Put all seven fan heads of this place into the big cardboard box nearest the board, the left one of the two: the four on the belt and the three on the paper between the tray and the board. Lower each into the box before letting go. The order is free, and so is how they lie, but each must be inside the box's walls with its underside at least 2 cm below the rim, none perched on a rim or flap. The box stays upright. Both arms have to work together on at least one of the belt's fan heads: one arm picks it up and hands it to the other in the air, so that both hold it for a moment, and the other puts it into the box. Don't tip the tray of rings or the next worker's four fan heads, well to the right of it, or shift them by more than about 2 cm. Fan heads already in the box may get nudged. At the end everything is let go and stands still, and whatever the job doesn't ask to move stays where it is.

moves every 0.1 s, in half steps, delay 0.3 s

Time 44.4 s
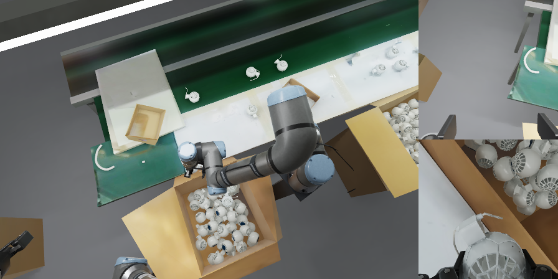C572 R483828314500600500477500403063 L357713237472587540581499559087

R566486289500446500490
R574488299500448500490
R573490322500452500490
R560492364500462500490
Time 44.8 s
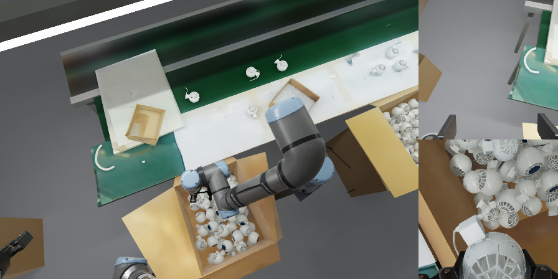C572 R488826286500600500500500400063 L357713237472587540581499559087

R542496410500476500490
R526498448500486500490
R515500474500492500490
R508500487
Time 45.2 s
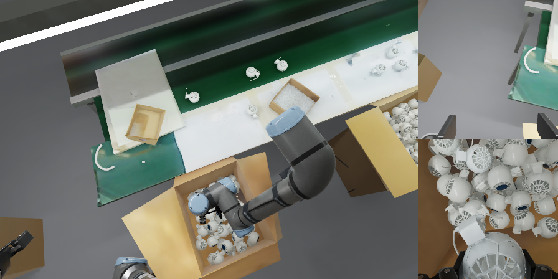C572 R496824265500600500520500402063 L357713237472587540581499559087

R505500494
R502500496
hold
hold
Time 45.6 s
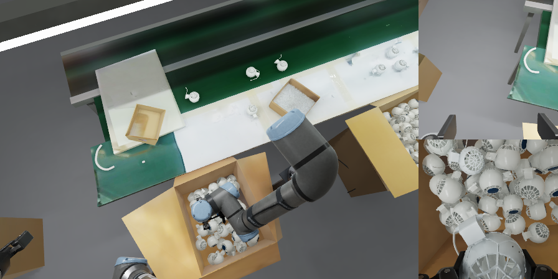C572 R498824260500600500524500403063 L357713237472587540581499559087

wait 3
R499514496
R497554482500504500490
R496610468500506500490
R501670454500510500490
R510722447500514500490
